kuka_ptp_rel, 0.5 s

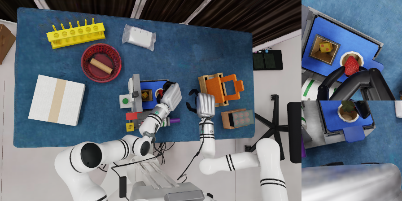R joints 55 -104 9 -104 -22 102 -46, 415 -146 97, 28 45 -85, 96 -18 23, 33, tips -11 96 120, -29 123 146, -26 72 85, -38 80 64, -56 81 57. L joints -71 -94 -18 -93 28 43 91, 436 -14 112, 1 -1 -100, 52 -85 1, 24, tips 22 96 110, 48 122 136, 41 79 83, 54 82 67, 68 86 54. Camera 348 258 949, 6 -25 -97, 0 -97 25

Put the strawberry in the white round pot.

R: GRIP(38.4)
L: PTP_REL {A1 0.91, A2 -2.96, A3 0.28, A4 3.51, A5 2.45, A6 -0.79, A7 -0.93}
L: GRIP(24.4)
